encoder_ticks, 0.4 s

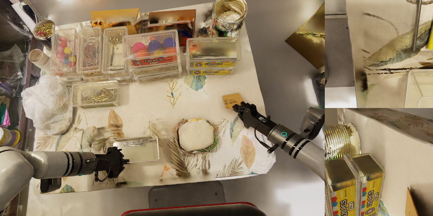R joints -8 84 -137 -82 7 -21 130, 328 -199 38, 72 53 -46, -50 -6 -86, 1. L joints -3 -90 106 113 113 83 -300, 195 166 55, 1 -45 -89, 100 -1 1, 2. Camera 156 -19 715, 28 8 -96, -9 -99 -11
1959,3005,495,1119,2126,1808,3524,1,2018,1028,3255,3339,3332,2995,-1366,2

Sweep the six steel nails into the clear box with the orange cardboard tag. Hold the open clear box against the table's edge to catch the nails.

1961,3009,492,1126,2124,1802,3522,0,2019,1024,3262,3333,3333,2997,-1362,0
